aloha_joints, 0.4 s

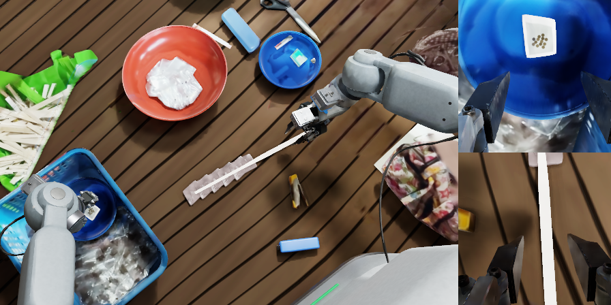R joints -49 44 -11 71 -2 -2 -55, 378 -245 79, 7 50 -86, 99 -15 -1, 37. L joints 15 -52 42 -62 -118 40 -47, 535 302 106, 14 4 -99, 25 -97 0, 55. Camera 216 79 1224, 19 -14 -97, -60 -80 0
[0.270, -0.900, 0.741, -1.078, -2.063, 0.693, -0.826, 0.54, -0.852, 0.770, -0.184, 1.247, -0.031, -0.027, -0.963, 0.36]

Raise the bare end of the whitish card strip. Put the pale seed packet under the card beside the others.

[0.219, -0.935, 0.880, -0.988, -2.082, 0.648, -0.726, 0.53, -0.837, 0.799, -0.198, 1.181, -0.054, 0.018, -0.951, 0.36]
